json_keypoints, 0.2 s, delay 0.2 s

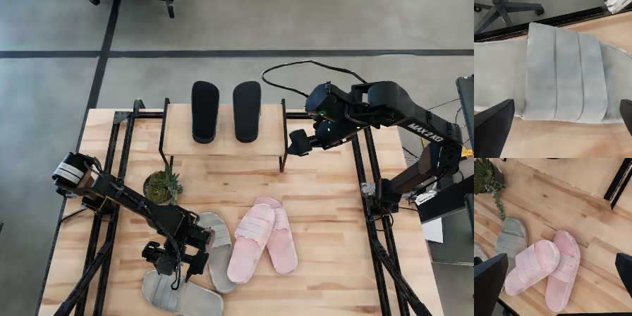R 57 -151 342, 5 45 -89, 42 -82 -39, 79. L -224 204 69, -63 15 -76, 26 97 -2, 79. Camera -303 15 1047, 43 0 -90, 0 -100 0
{"right": {"points": [50.1, -205.9, 449.2, 35.6, -110.9, 361.9, 77.4, -191.8, 323.0]}, "left": {"points": [-148.8, 185.5, 160.8, -211.3, 251.7, 68.2, -236.6, 156.0, 69.8]}}

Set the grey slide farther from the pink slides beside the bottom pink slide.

{"right": {"points": [49.8, -205.8, 449.2, 35.3, -110.4, 362.1, 77.5, -192.0, 323.0]}, "left": {"points": [-164.1, 189.3, 141.4, -226.5, 256.3, 49.1, -251.7, 159.7, 50.0]}}
